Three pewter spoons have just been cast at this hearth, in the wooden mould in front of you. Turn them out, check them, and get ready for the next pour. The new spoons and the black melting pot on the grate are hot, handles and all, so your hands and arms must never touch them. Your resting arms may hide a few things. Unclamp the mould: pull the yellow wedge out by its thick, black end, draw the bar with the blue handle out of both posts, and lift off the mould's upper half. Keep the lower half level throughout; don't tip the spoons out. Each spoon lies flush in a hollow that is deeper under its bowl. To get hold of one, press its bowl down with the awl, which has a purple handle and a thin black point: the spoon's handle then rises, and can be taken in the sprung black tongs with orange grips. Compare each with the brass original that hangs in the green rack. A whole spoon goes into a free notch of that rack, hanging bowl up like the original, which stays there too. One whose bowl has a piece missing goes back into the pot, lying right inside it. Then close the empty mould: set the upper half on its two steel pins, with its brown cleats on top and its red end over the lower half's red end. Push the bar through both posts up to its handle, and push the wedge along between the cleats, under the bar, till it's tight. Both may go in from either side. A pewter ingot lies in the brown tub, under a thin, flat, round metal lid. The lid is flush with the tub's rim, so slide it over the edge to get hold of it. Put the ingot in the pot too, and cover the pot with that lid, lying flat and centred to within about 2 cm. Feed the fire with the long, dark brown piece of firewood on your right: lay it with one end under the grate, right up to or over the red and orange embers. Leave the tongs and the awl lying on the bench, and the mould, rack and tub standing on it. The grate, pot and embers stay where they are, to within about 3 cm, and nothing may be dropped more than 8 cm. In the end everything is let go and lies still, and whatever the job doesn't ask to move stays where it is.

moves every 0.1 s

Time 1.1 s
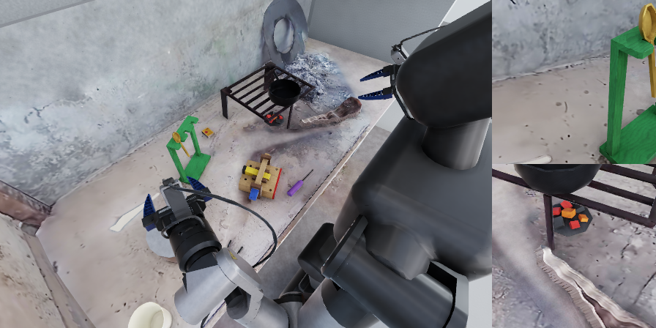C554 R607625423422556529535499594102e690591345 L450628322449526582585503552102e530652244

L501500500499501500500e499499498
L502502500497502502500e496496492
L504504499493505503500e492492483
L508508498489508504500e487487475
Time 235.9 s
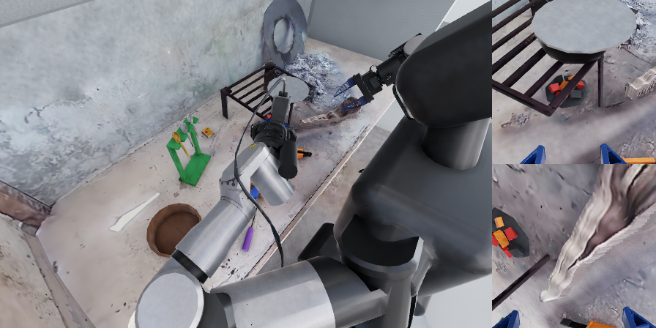C554 R601653439437578506563555445060e678577383 L525618374520537591597501478032e479589252

R522508515490508479500e478474524
R520507515491509479500e476477524
R516504515492509480500e474480523
R514503515494509481500e473484521
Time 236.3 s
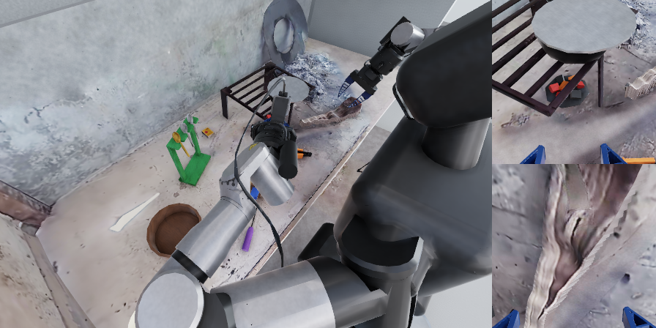C554 R608656444460592501566529431060e670569392 L525618374520537591597501478032e479589252

R512502514496509482500e474486519
R509501513497510484500e474489517
R507501512497509485500e475492516
R505501510498508487500e477495514
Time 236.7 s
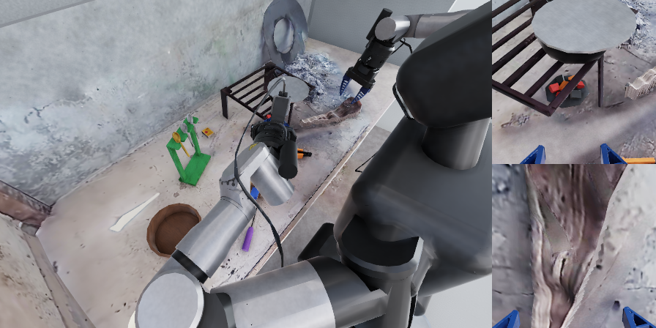C554 R612656449486599499559508420060e658564399 L525618374520537591597501478032e479589252

R503501509500508489500e480497511
R502501508500507491500e483497509
R500500506500505493500e484498508
R500499505501503494500e489499506
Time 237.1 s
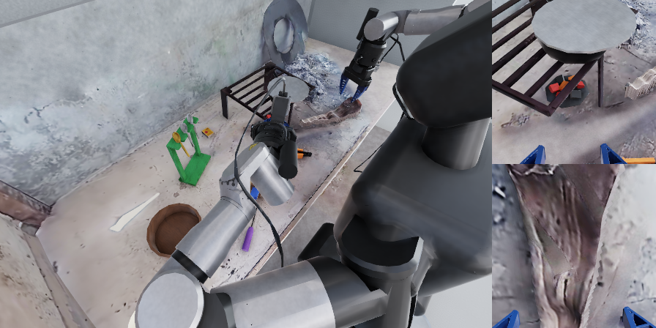C554 R613657452497600499552501415060e652563403 L525618374520537591597501478032e479589252

R500499503500502497500e493500503
R500500502e497500502
hold
hold
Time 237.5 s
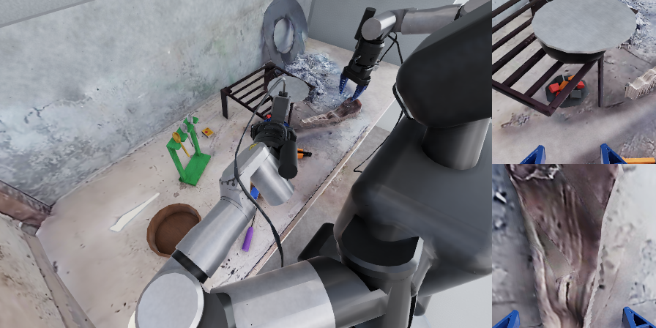C554 R613657452500600499550499414060e650563404 L525618374520537591597501478032e479589252

hold
hold
R501505502501500500512
R503511504501500500512
R503509502500499499506
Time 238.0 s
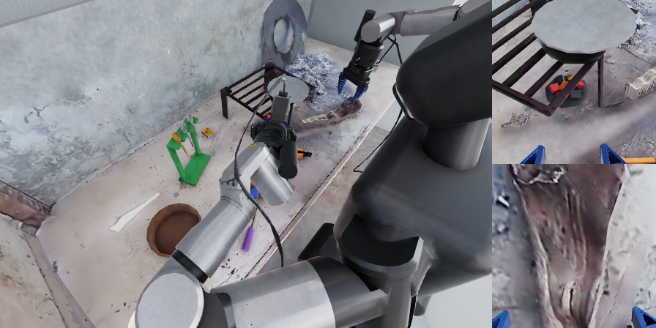C554 R613659453500600500551500414071e650563404 L525618374520537591597501478032e479589252

R504509503499500499512
R503511505500500500511
R504508504500500499506
R503508502500500500513
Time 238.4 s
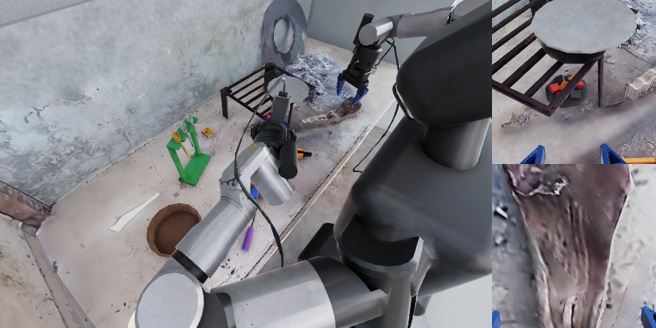C554 R614663455500600500551500414084e648564405 L525618374520537591597501478032e479589252

R503511503500500500512
R504509502500500499507
R502509502500500500507
R502512503500500500507
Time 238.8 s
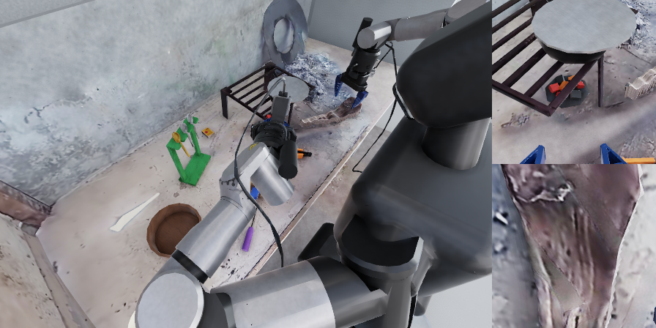C554 R615667456500600500551500414098e646565406 L525618374520537591597501478032e479589252

R503509502
R502509501
R501512501
R502509500
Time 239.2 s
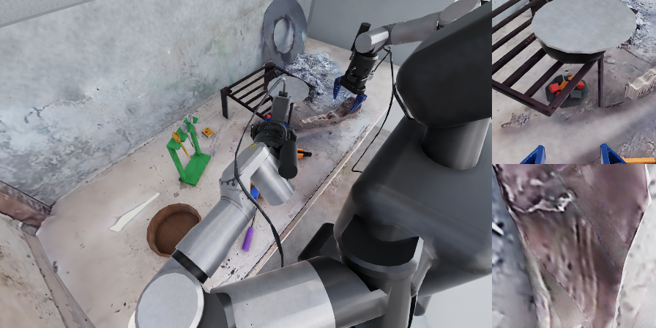C554 R615670456500600500551500414100e644566407 L525618374520537591597501478032e479589252

R502509500
R500512501
R501509500
R501509500
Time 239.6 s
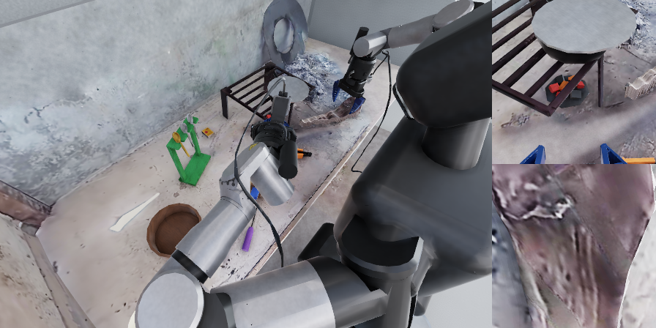C554 R615674456500600499551499414100e643567408 L525618374520537591597501478032e479589252

R500512501
R501509500
R502509500
R501512500
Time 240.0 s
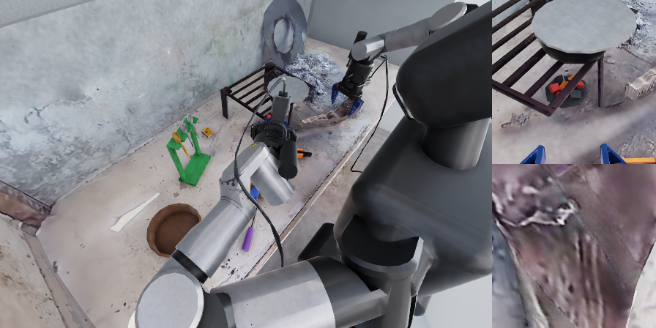C554 R615678456500600500551500414100e641569409 L525618374520537591597501478032e479589252

R501509500
R501509500
R500510501
R501508500
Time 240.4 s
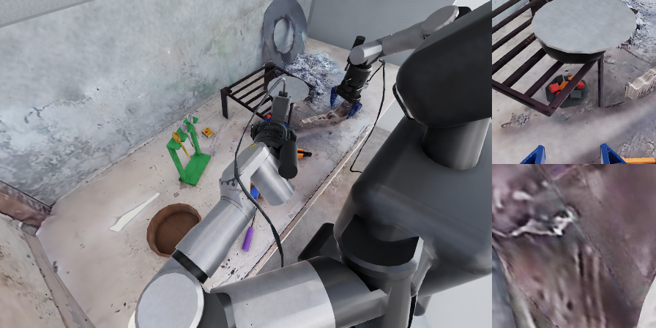C554 R615682456500600499551499414100e640571410 L525618374520537591597501478032e479589252

R501507500
R500508500
R500508500
R500504501
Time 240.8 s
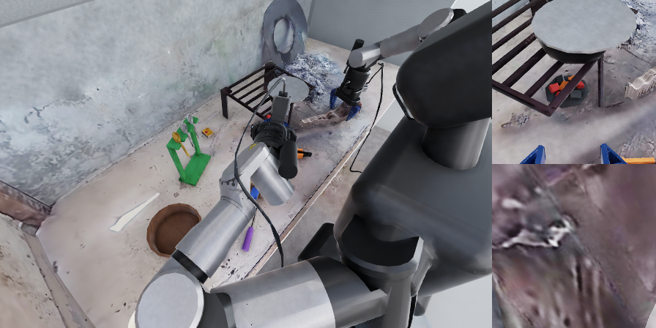C554 R616685456501600499551499414100e639572410 L525618374520537591597501478032e479589252

hold
R499500501500500501460
R499500500500500501460
R499500501501500500460
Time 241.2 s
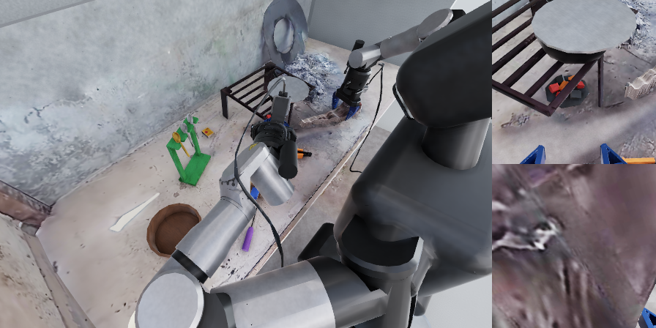C554 R616686455501600498551497414077e639572411 L525618374520537591597501478032e479589252

R497499505502500501460
R497494505502500501460
R497489505502500501460
R498486503
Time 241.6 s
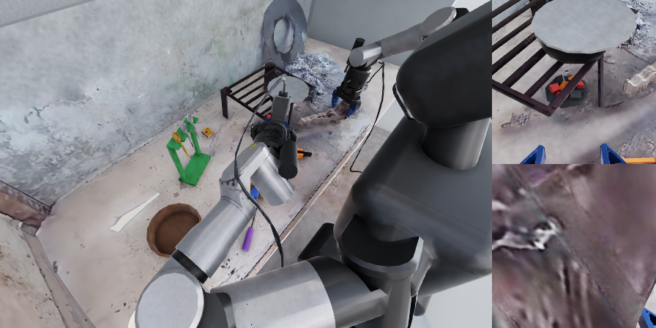C554 R616683456500600499552499414077e640571410 L525618374520537591597501478032e479589252

R500486501
R499486502
R499487502
R499492501
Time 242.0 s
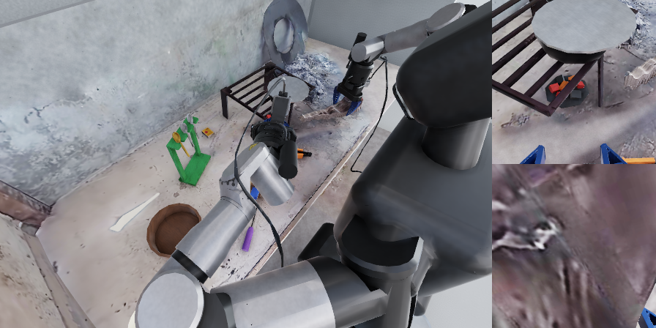C554 R616679456500600499552499414077e641569409 L525618374520537591597501478032e479589252

R499496501
R500498501
R500498501
R500498501
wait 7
R506500500500502500490
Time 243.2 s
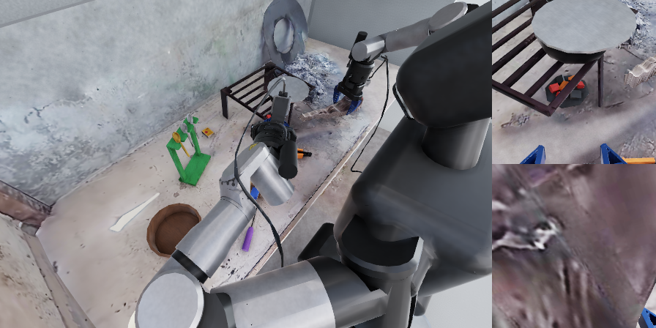C554 R616678456500600500551500414077e642568409 L525618374520537591597501478032e479589252

R512500499500504500490
R516501498500504500490
R516501498500504500490
R515501498500504500490
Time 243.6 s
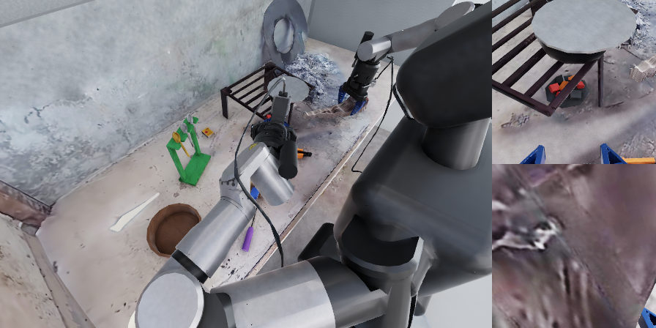C554 R620678455500600500547500412077e645568408 L525618374520537591597501478032e479589252

R515501498500505500490
R508502497500510500490
R501502496500515500490
R491502496500515500490
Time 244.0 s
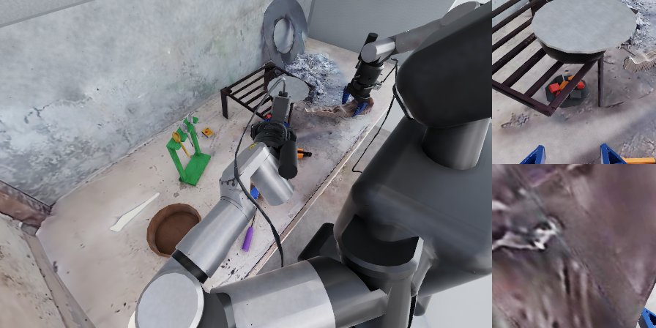C554 R624678454500600499530499405077e647567406 L525618374520537591597501478032e479589252

R487502497500514500490
R484502497500510500490
R484502497500507500490
R484501498500504500490
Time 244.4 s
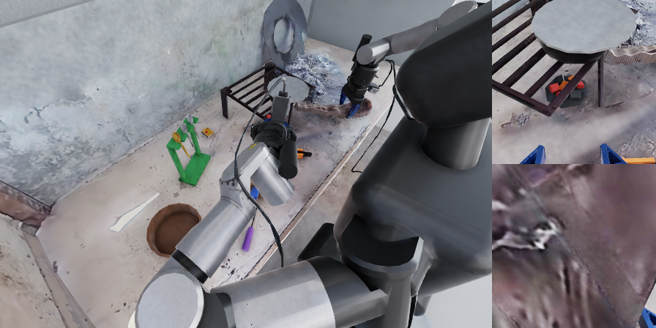C554 R619679453500600499516499401077e646567407 L525618374520537591597501478032e479589252

R485501498
R484501498500501500490
R484501498
R484501498501501500490
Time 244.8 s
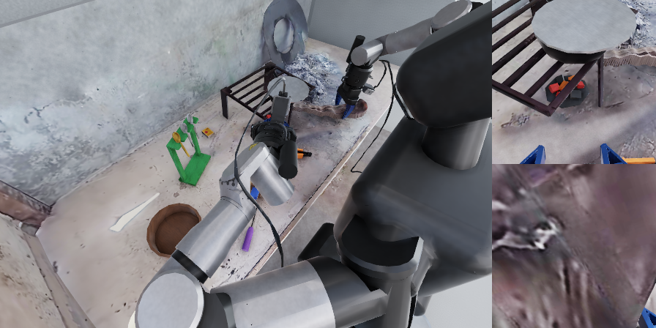C554 R613679452500600499513499401077e643567408 L525618374520537591597501478032e479589252

R484501498
R483501497500501500490
R484501498
R485501498500501500490
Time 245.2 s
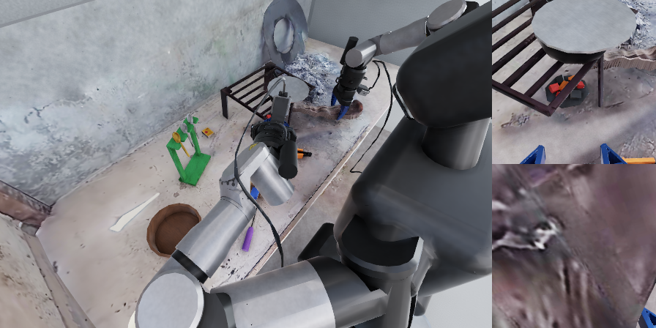C554 R606680451501600500510499401077e639567409 L525618374520537591597501478032e479589252

R484501499
R484501499500501501490
R483501499
R484503499500502500490
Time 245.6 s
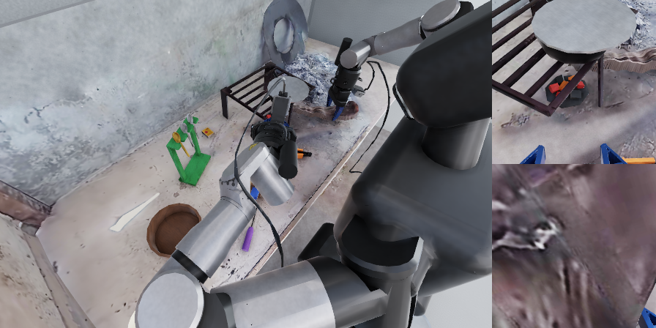C554 R602680450500600499508499400077e636567410 L525618374520537591597501478032e479589252

R484505499500502500490
R489506499
R494506499
R496507499
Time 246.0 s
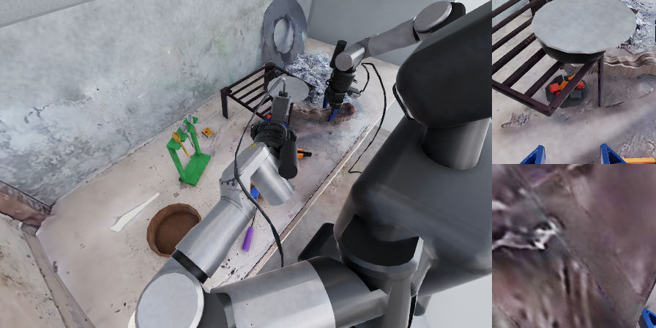C554 R597682450500600499507499400077e632568411 L525618374520537591597501478032e479589252

R496507500
R498508500
R499508500
R499505500500500500520
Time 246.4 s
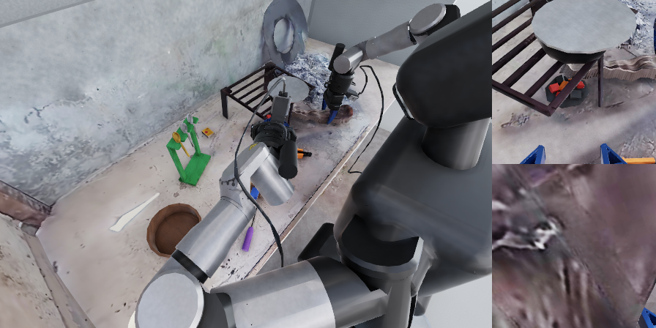C554 R597685450500600499506499400078e631570412 L525618374520537591597501478032e479589252

R499501500500500500520
R498500500500500500516
hold
R499495499
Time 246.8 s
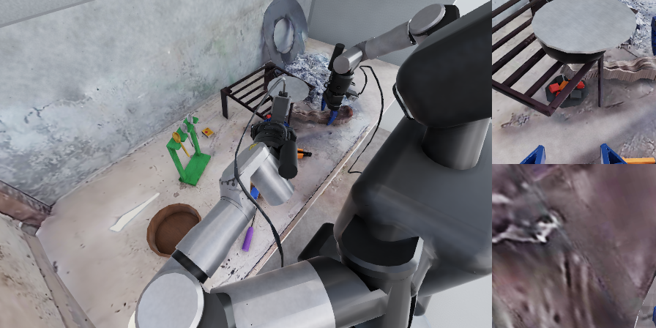C554 R596685450500600499506499400095e631570412 L525618374520537591597501478032e479589252

R500490500
R500487500
R501486500
R500486499
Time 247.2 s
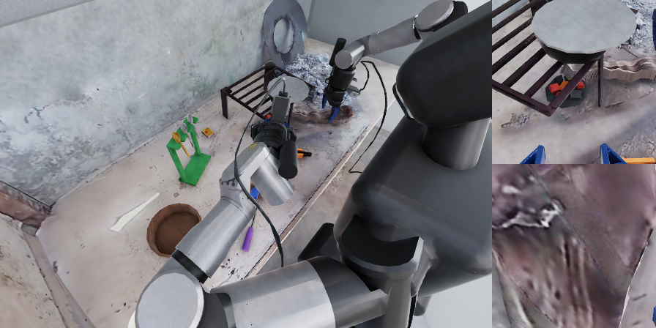C554 R596679450501600499506499400095e633567411 L525618374520537591597501478032e479589252

R501486499
R502487498
R502487497
R503487496
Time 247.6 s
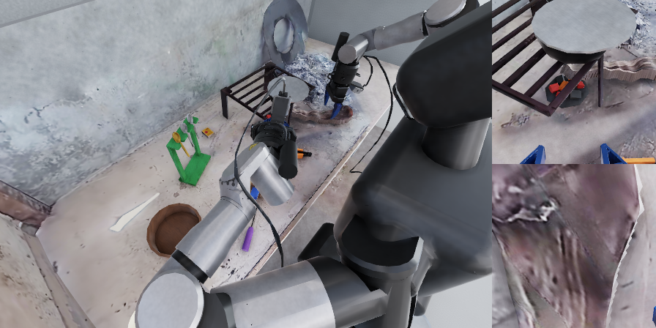C554 R597674449501600499506499400095e636565409 L525618374520537591597501478032e479589252

R503487496
R503487497
R503487496
R503487496
